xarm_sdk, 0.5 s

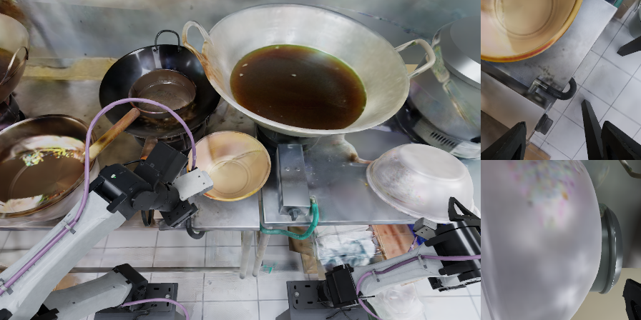R 202 -602 133, 99 -10 -1, 1 -2 100, 90. L 184 116 223, 31 -28 -91, -83 -55 -11, 54. Camera -117 4 856, 56 -3 -83, -2 -100 3
right.set_servo_cartesian([201.7, -602.3, 133.4, 90.8, -0.9, 84.1])
right.set_gripper_position(850)
left.set_servo_cartesian([183.7, 116.1, 223.3, -172.9, -23.4, -59.4])
left.set_gripper_position(514)

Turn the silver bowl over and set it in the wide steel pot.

right.set_servo_cartesian([202.0, -607.8, 141.5, 90.4, -0.7, 82.7])
left.set_servo_cartesian([183.5, 116.3, 223.0, -172.9, -23.4, -59.3])
left.set_gripper_position(516)
